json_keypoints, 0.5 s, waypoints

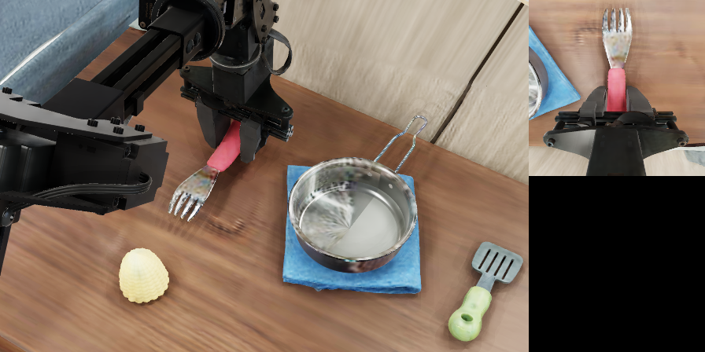R 438 83 26, -1 0 -100, -1 100 0, 22. Camera 35 -181 579, 54 31 -78, 50 -86 0
{"arm": {"points": [439.3, 82.4, 145.7, 438.0, 61.7, 25.6, 437.7, 103.8, 25.7]}}

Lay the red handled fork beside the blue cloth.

{"arm": {"points": [442.6, 81.9, 127.6, 440.9, 72.2, 7.6, 441.0, 92.2, 7.6]}}
